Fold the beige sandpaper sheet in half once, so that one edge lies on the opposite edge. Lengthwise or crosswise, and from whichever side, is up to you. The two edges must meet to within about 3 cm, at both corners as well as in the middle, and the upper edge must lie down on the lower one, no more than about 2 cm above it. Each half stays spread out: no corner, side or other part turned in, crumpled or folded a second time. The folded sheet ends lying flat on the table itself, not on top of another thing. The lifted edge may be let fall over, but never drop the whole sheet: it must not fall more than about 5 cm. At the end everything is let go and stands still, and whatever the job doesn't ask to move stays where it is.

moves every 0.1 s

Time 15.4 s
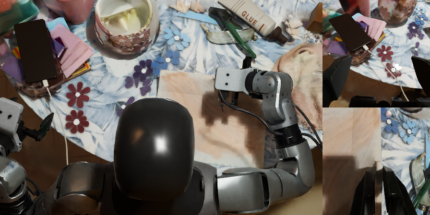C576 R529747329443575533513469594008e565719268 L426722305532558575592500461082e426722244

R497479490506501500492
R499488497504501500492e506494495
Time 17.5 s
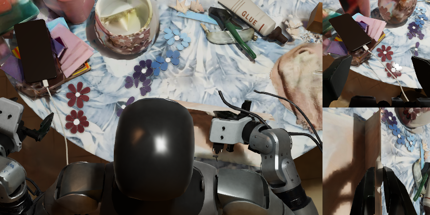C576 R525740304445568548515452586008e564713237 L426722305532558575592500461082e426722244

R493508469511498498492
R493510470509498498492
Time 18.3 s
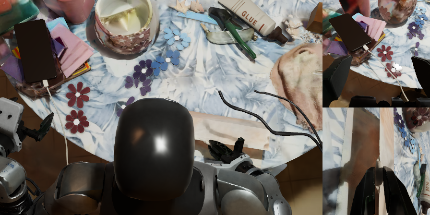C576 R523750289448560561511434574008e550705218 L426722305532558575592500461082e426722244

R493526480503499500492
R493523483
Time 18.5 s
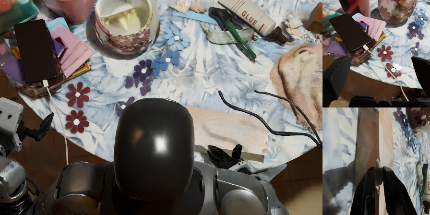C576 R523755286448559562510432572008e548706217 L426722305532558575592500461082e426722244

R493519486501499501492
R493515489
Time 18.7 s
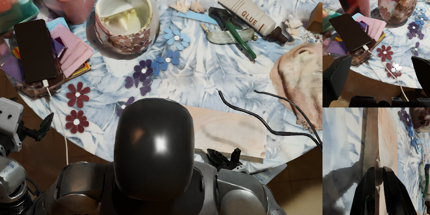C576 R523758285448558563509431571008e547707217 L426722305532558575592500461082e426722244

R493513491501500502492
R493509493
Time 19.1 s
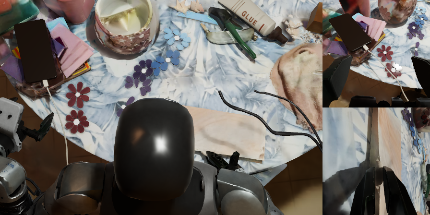C576 R523760284448557564509429570009e546708218 L426722305532558575592500461082e426722244

R493502494499500502513
R494501495498500502510
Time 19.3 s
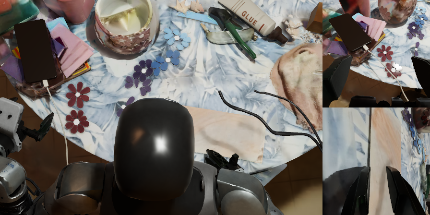C576 R523761284448556564509429570020e546708218 L426722305532558575592500461082e426722244

R494501495
R494501494498500502500
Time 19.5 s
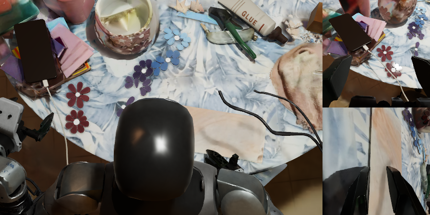C576 R523761284448556564509429570020e546708218 L426722305532558575592500461082e426722244

R494501495
R499494493
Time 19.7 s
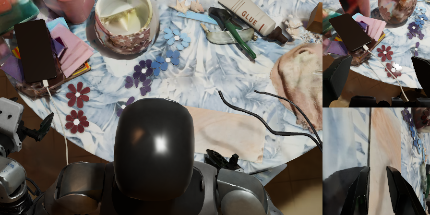C576 R523761284448556564509429570020e546708217 L426722305532558575592500461082e426722244

R504488490498500502500
R513473489498500502512
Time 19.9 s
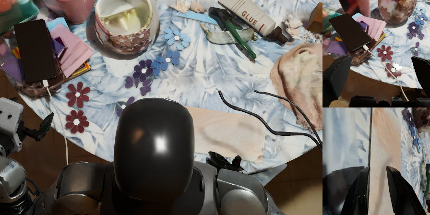C576 R525758282448557564508430570023e548705217 L426722305532558575592500461082e426722244

R519462490499500503512
R523457495499500503511
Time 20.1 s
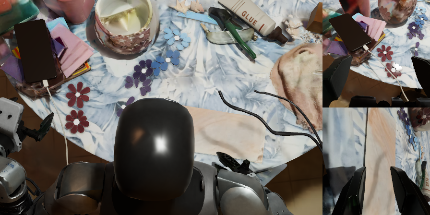C576 R529752280448558562508430571032e551698216 L426722305532558575592500461082e426722244

R526457501500501503505
R516472503500502503500
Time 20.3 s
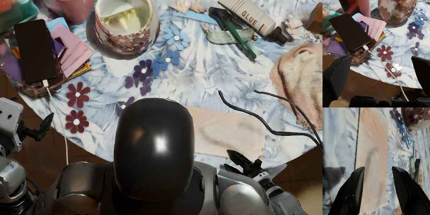C576 R534745281447558563508430571035e554692216 L426722305532558575592500461082e426722244

R507486501500502502500
R500497499
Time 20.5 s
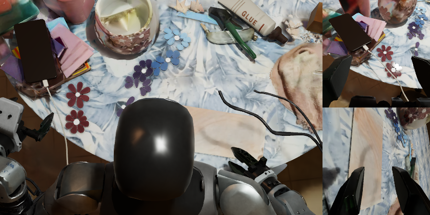C576 R535743282447556564508429570035e555691217 L426722305532558575592500461082e426722244

R499500496
R498501496498501502500
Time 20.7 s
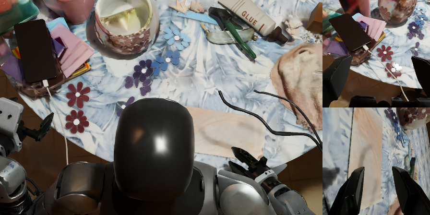C576 R535743282447556564508429570035e555691217 L426722305532558575592500461082e426722244

R498501496498501502500
R498501496498502502500
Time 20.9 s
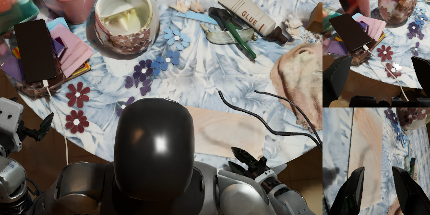C576 R535743282447556564508429570035e554691217 L426722305532558575592500461082e426722244

R499501496498502502500
R499501496498502502500
R499501496498502502500
R499502496498502502500
R499502496498502502500
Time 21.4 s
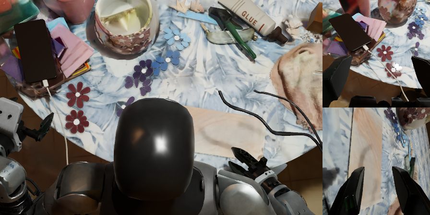C576 R535743281447556564509429570035e554691217 L426722305532558575592500461082e426722244

R499502496
R499501497
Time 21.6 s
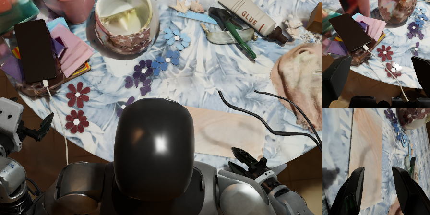C576 R535743281447556564509429570035e554691217 L426722305532558575592500461082e426722244

R499501497
R499501497
R499501497
R499501497
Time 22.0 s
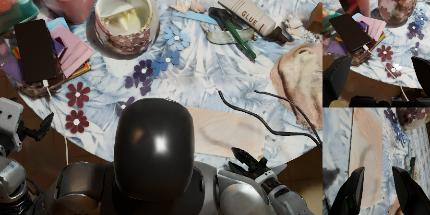C576 R535743281447556564509429570035e554691216 L426722305532558575592500461082e426722244

R499501497
R499501498
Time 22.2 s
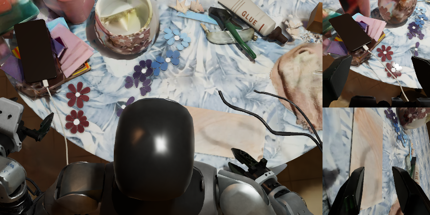C576 R535743281447556564510430570035e554690216 L426722305532558575592500461082e426722244

hold
hold
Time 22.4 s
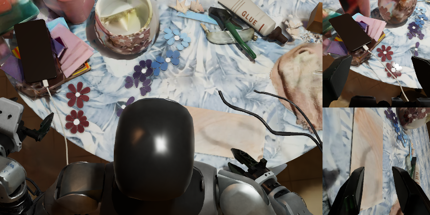C576 R535743281447556564511430570035e554690216 L426722305532558575592500461082e426722244

hold
hold
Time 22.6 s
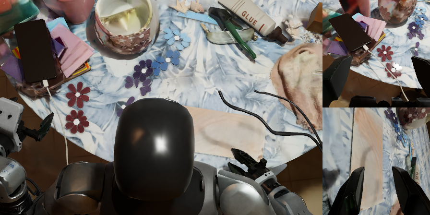C576 R534743281447556564511430570035e554690216 L426722305532558575592500461082e426722244

hold
hold
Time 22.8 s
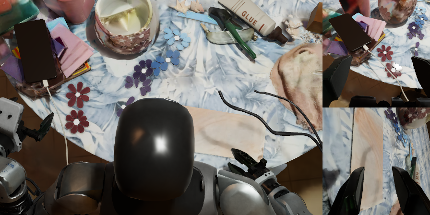C576 R534743281447556564511430570035e554690216 L426722305532558575592500461082e426722244

hold
hold
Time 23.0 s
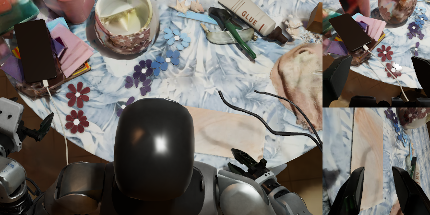C576 R534743281447556564511430571035e554690216 L426722305532558575592500461082e426722244

hold
hold
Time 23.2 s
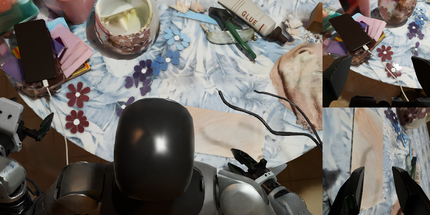C576 R534743281447556564511430571035e554690216 L426722305532558575592500461082e426722244

hold
hold
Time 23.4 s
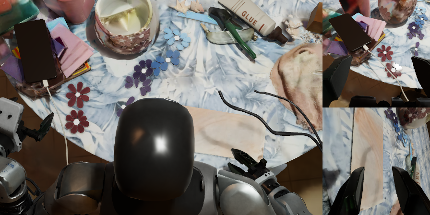C576 R534743281447556564511430571035e554690216 L426722305532558575592500461082e426722244

done
